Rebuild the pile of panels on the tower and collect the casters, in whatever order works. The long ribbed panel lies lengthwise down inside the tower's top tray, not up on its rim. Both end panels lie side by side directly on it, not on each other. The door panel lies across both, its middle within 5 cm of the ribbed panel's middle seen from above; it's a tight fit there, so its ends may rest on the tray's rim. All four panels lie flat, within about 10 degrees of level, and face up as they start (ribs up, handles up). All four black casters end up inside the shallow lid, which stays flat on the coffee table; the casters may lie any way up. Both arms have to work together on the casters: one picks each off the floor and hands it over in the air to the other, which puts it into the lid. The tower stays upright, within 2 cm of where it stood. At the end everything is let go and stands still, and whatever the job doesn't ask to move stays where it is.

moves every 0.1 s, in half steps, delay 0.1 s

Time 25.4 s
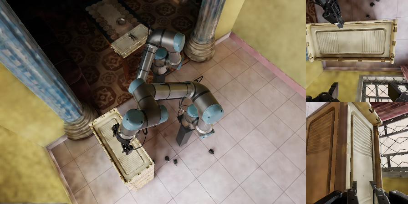C562 R463814361449555434453418468026 L456746321468595495552513416087

R545398531500500500534
R544392528500500500534
R531416520500500500523
R521442513500500500513
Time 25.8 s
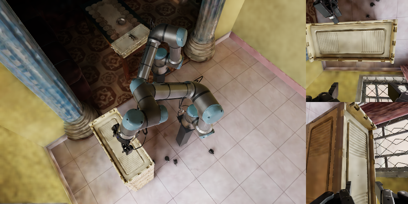C562 R467803364449555434453418468055 L456746321468595495552513416087

R513468506500500500505
R508484502
R504492499
R503496499
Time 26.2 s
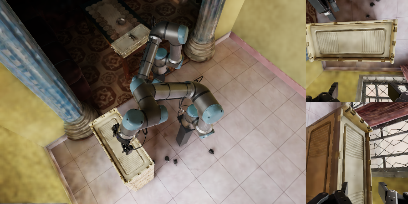C562 R469800365449555434453418468060 L456746321468595495552513416087

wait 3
R483498516502502501500
R435500559508508507500
R367504630518514516500
R300514718530520524500
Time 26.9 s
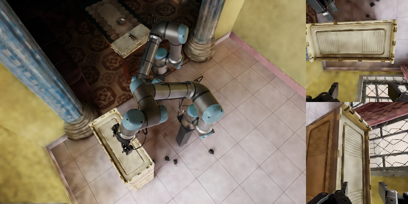C562 R465799369447555436453418467060 L456746321468595495552513416087

R326514695526518523500
R300522762536522526500
R357518703528518519500
R342530771537522522500
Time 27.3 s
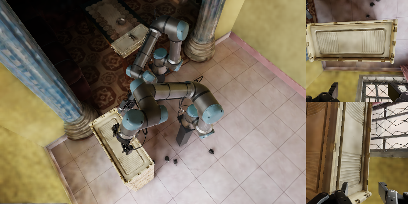C562 R441801395436557448459418461060 L456746321468595495552513416087

R384526711529518515500
R377542780538522518500
R412534715531518514500
R415550773539522514500
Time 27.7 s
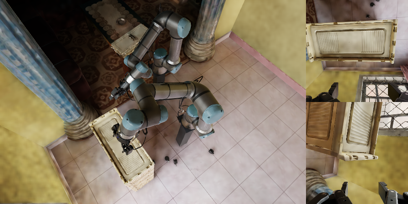C562 R426804425428558462462421453060 L456746321468595495552513416087

R443540709531516510500
R451554751539520510500
R466564762542520507500
R478554711534516506500
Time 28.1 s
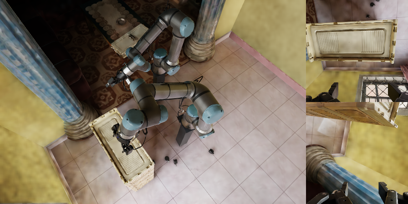C562 R418809453423559476461426444060 L456746321468595495552513416087

R490554698532516504500
R501544651525512501500
R503532604516508501500
R503522564511506499500
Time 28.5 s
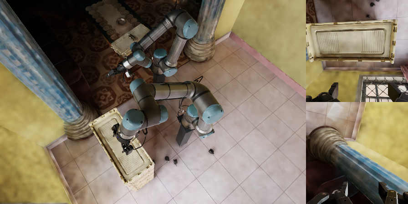C562 R417815476421560489459433438060 L456746321468595495552513416087

R502514534506504500500
R501508517
R501506509
R500504506
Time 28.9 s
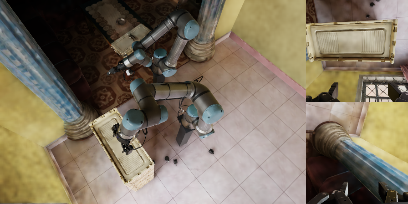C562 R417816480421560491458435437060 L456746321468595495552513416087

R501504504
R501504503
hold
R496504505
R486510517504500499500
R472520535509502497500
R454532561514504494500
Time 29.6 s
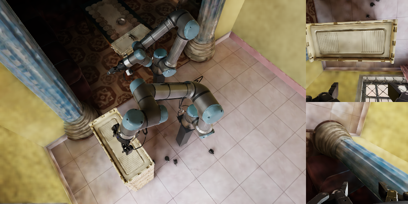C562 R416817482421560493457436436060 L456746321468595495552513416087

R436546589520506490500
R423558618525508487500
R411570650528508484500
R406580680532508479500
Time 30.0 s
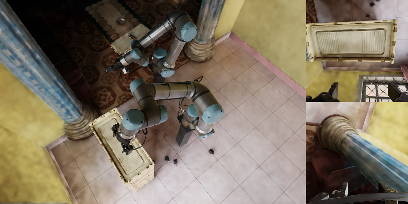C562 R408822492423563499454443432060 L456746321468595495552513416087

R405590711535510475500
R413598739536510472500
R436578692526508477500
R446584712525508474500
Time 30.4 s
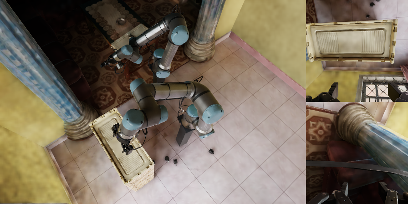C562 R396833520431571513445460427060 L456746321468595495552513416087

R461588733524506472500
R472572688519506479500
R486582720519506474500
R503590744517506472500
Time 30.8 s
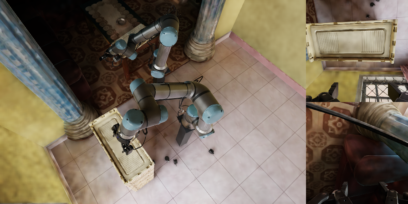C562 R392842545438576522440472425060 L456746321468595495552513416087

R509576700513504477500
R525584728513504473500
R548592748511504472500
R545574698507504477500
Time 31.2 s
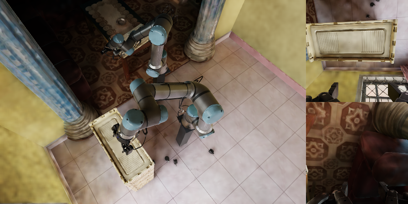C562 R393851569446580527436482425060 L456746321468595495552513416087

R567582722506504475500
R590588734503504476500
R578572686504502480500
R600578701502502480500
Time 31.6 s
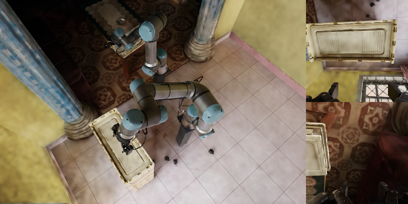C562 R402861598456585530433492426060 L456746321468595495552513416087

R623582704500502481500
R603566660500502485500
R625572669498502485500
R641574666498502487500
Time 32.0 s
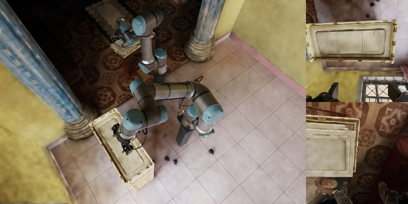C562 R415869620462587531432497426060 L456746321468595495552513416087

R661578670496502486500
R675580664495502488500
R677576650497502491500
R671570629496502492500
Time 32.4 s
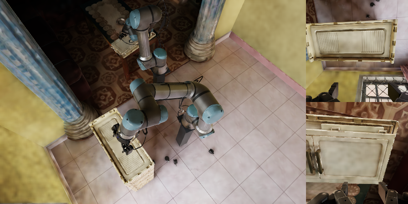C562 R435878640467590530432499427060 L456746321468595495552513416087

R658562606497502495500
R637552585
R611542562
R581530542
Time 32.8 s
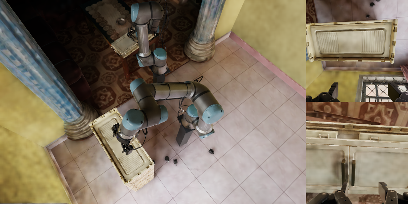C562 R452885652469590530431500428060 L456746321468595495552513416087

R551520524
R529512513
R515508505
R508506500
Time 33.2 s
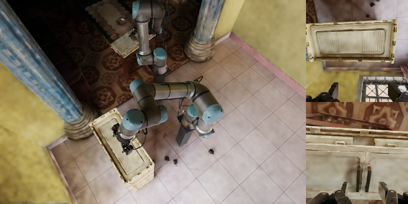C562 R456886654469590530431500428060 L456746321468595495552513416087

R504504499
R503504499
R501504498
R501504498
R501504498
R501504498
R501504498
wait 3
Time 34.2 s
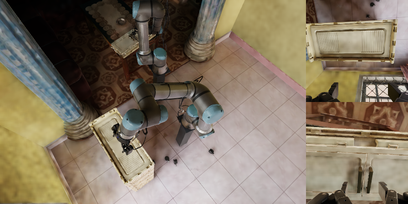C562 R457887654469590529431500428060 L456746321468595495552513416087

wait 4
R496508501499502497500
R489520503499504497500
R484530503501506498500
R479536506500508500500
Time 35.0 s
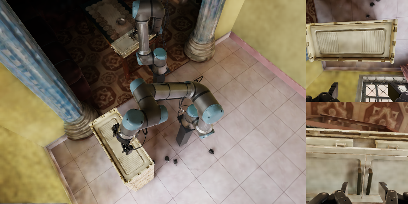C562 R456888654470591529430500428060 L456746321468595495552513416087

R477536505500506500500
R479538508
R478540510500504500500
R480542510
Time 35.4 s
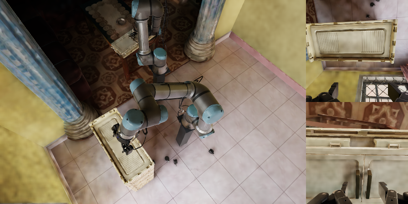C562 R454893655470591530429500430060 L456746321468595495552513416087

R484536510
R486536512
R486538512
R488528511
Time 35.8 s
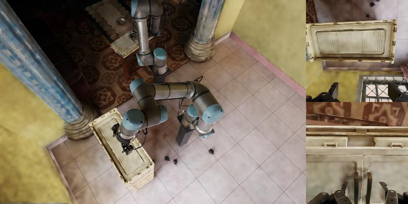C562 R452898656471591530428500431060 L456746321468595495552513416087

R491520508
R494512505500502500460
R497506503500502500460
R497502503500502500460
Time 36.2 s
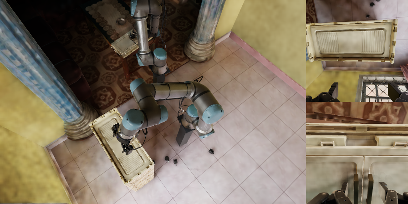C562 R451900657471591530428500431060 L456746321468595495552513416087

hold
R499498502502500501460
R499498502502500501463
R499472502502500501463
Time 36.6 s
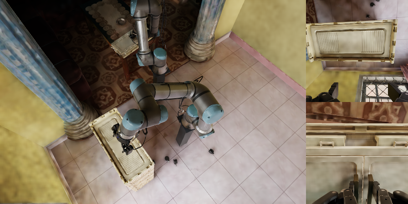C562 R451900657471591530427500431037 L456746321468595495552513416087

R500446500500500500463
R500408500
R499380502
R499360502
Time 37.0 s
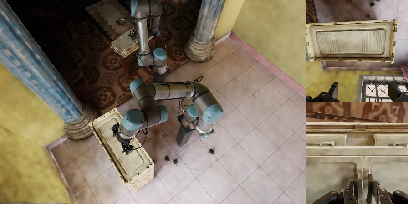C562 R451893657471591530427499431037 L456746321468595495552513416087

R499348502
R499354502
R499362502
R499398502
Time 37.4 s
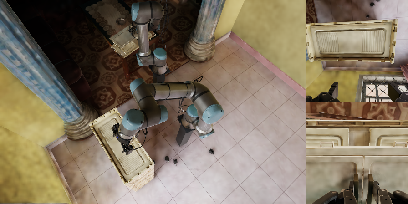C562 R451876657471591530427499431037 L456746321468595495552513416087

R499430502
R500458500
R499478502
R499488502
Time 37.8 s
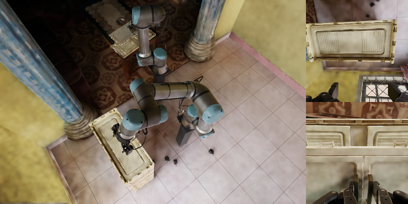C562 R451869657471591530427499431037 L456746321468595495552513416087

R499492502
R499494502
R499494502
R499494502
R499496502
R499496502
hold
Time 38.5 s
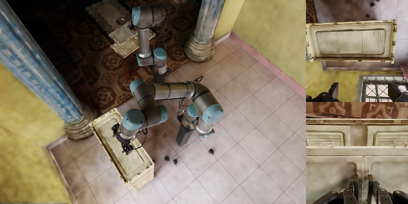C562 R451868657471591530427500431037 L456746321468595495552513416087

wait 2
R492498498500496500490
R476492488501488498490
R448484471499474496490
R416474448498456493490
R383462424499438491490
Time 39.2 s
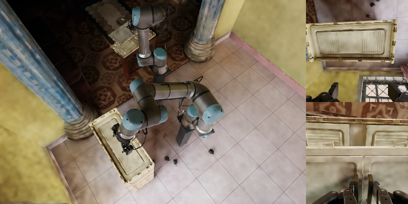C562 R447866655470591528432500427037 L456746321468595495552513416087

R354450391497418489490
R332436359497402489490
R317420321497388489490
R358434353497410491490
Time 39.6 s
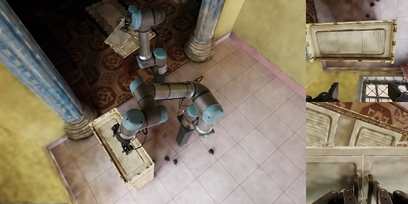C562 R426859639466593514467502406037 L456746321468595495552513416087

R356424323497400491490
R360412291497390491490
R391428326498412493490
R391412286497398495490
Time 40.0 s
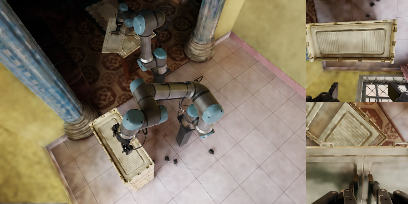C562 R412851620467594500503502400037 L456746321468595495552513416087

R402398249497386497490
R427416293497408497490
R439400254496394499490
R463424317498422499490
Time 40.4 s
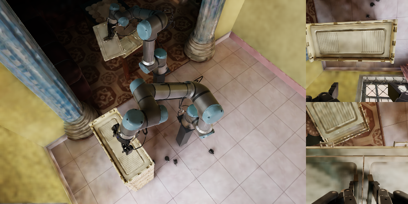C562 R401840594471595486543500410037 L456746321468595495552513416087

R476408277496406499490
R495392241494392500490
R500410284496412501490
R522396255493400502490
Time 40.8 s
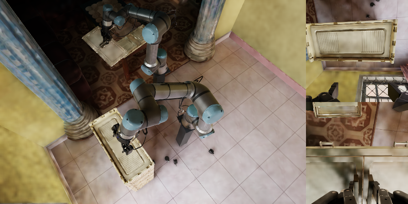C562 R398829566480595475575499434037 L456746321468595495552513416087

R548388245491396503490
R545410296493416502490
R568400284491410503490
R586398286491408503490
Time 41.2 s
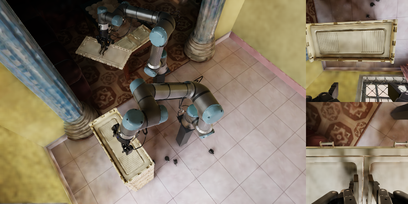C562 R402817539490594466594498467037 L456746321468595495552513416087

R605394284489406503490
R588418333491426501490
R593422349491430501490
R591430371491438501490
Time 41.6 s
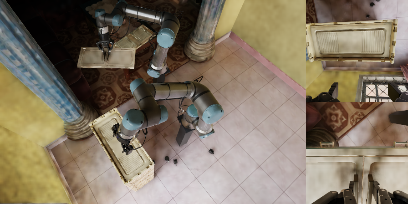C562 R413805516502592461600498502037 L456746321468595495552513416087

R585438388491446501490
R569452413493458502490
R548468442495472503490
R530482465497484501490
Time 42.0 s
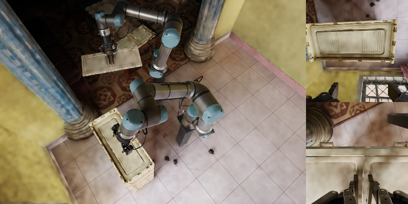C562 R422798503510591460597499523037 L456746321468595495552513416087

R514490481497492501490
R507496492
R504498495
hold
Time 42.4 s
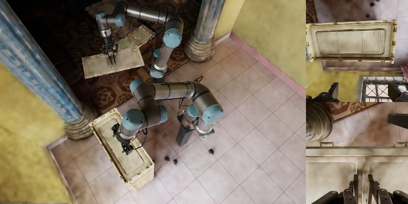C562 R424797501511591459596500526037 L456746321468595495552513416087

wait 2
L488504513498506499500
L455514549498520499500
L408530607497544501500
L357548684495572503500
L373544666497564503500
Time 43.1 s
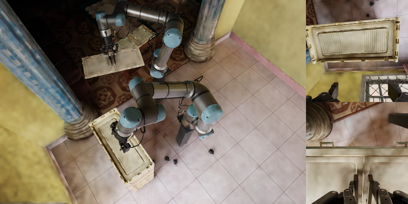C562 R424797501511590459596500527037 L449747329467595498543513410087

L346560731495584503500
L386546682497566503500
L365564757494588505500
L401550704497568503500
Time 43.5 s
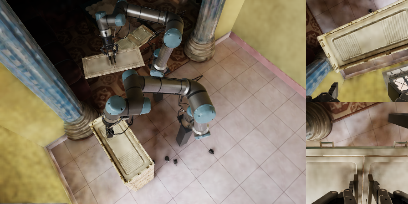C562 R424797501511590459596500527037 L433754353467594506513511401087

L386568789496594507500
L418554730496574505500
L418572816495598509500
L443558748498576508500
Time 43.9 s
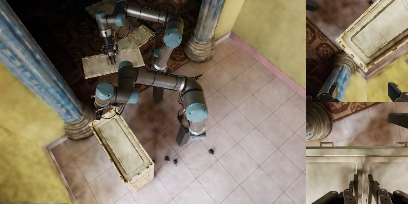C562 R424797501511590459596500527037 L420760383468594516478509403087

L454574829497598510500
L472558757498576508500
L492574827499596510500
L501558752500574508500
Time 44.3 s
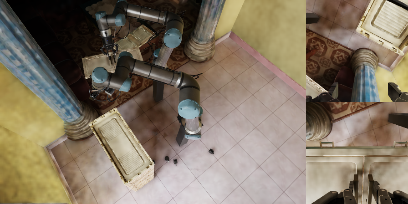C562 R424797501511590459596500527037 L415768418473593526445507417087

L525570808499590510500
L527554735500568508500
L551562774501580511500
L543548704500560506500
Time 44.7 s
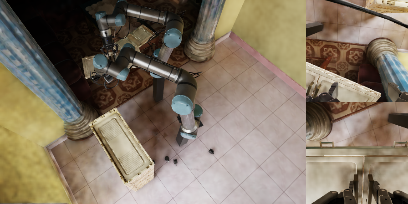C562 R424797501511590459596500527037 L417775451479592534421504439087

L562552725501566509500
L569550714501564509500
L564544684502556507500
L551532633501540504500
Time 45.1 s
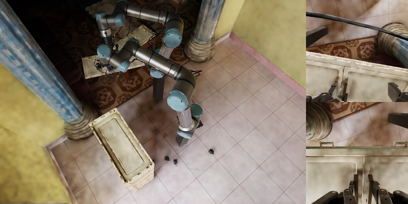C562 R424797501511590459596500527037 L424781477486591539407501463087

L533522582501526503500
L518514543499514502500
L508508521500506500500
L503506511
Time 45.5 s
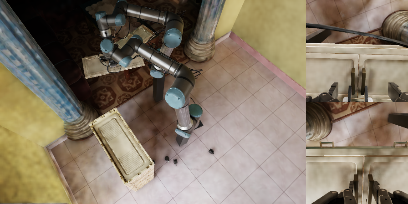C562 R424797501511590459596500527037 L428783486489591541404500472087

L502504507
L501504504
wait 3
L497528516
L494574538
